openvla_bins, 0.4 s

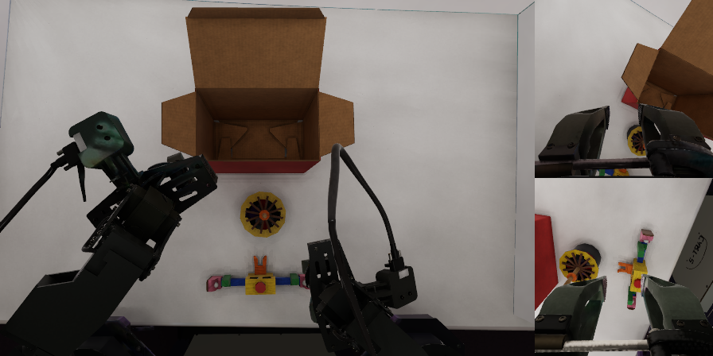R 77 165 633, -15 2 99, 16 99 0, 36. L -138 -8 548, -6 -35 94, 90 -43 -10, 34. Camera 854, 1 -7 -100

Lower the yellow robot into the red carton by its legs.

121 143 159 123 125 148 145 134 159 135 114 140 89 136
